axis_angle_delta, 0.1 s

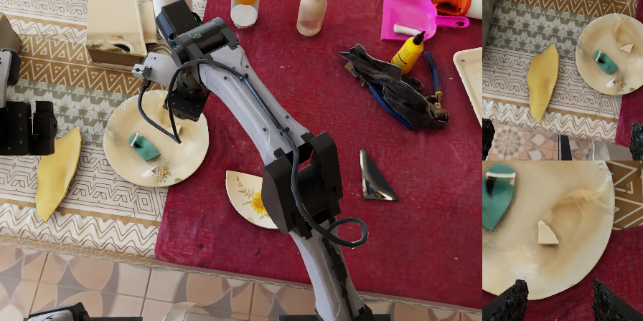R 421 54 111, 12 22 -97, 94 -34 4, 46. L 275 265 313, 47 -3 -88, -2 -100 2, 94. Camera -10 -9 903, 37 -5 -93, -1 -100 5

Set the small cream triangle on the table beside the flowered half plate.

right position: -0.6 1.8 -3.2; rotation: 0.04 0.33 0.94 10.6; gripper: 4.5
